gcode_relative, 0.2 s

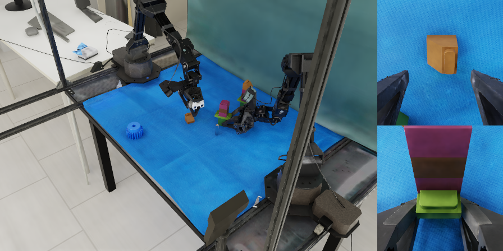R 76 -59 18, -44 79 -42, 88 48 -1, 31. L -20 47 55, -1 0 -100, 26 97 0, 57. Camera -711 -804 891, 48 60 -64, 78 -63 0

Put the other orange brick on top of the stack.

T1 G91 G1 X0.0 Y0.0 Z0.0 A0.0 B0.0 C0.0 S15.6
T2 G91 G1 X0.0 Y0.0 Z0.0 A0.0 B0.0 C0.0 S58.3
